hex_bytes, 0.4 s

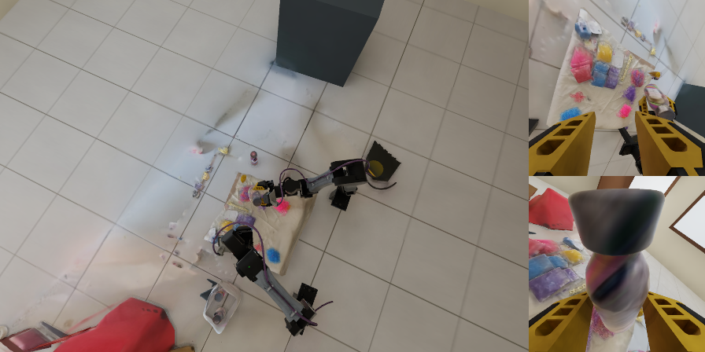R -30 1150 211, -98 16 -11, -19 -54 82, 55. L -82 1052 20, -14 91 40, -2 -41 91, 45. Camera 1285, 1 97 25, 100 -1 0

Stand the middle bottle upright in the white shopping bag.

8B56A48957DC7F57E3D7B76394784678781F7FB835
